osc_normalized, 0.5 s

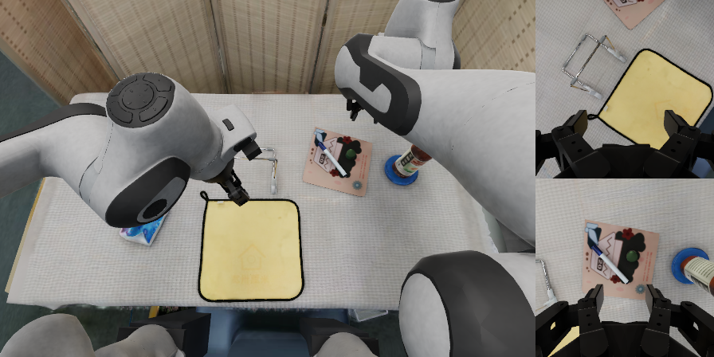R 589 -281 238, -1 -1 -100, -11 -99 1, 48. L 383 37 300, 12 -16 -98, -81 -58 -1, 85. Camera 165 -46 863, 36 1 -93, 4 -100 0

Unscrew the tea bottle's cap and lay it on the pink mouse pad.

done
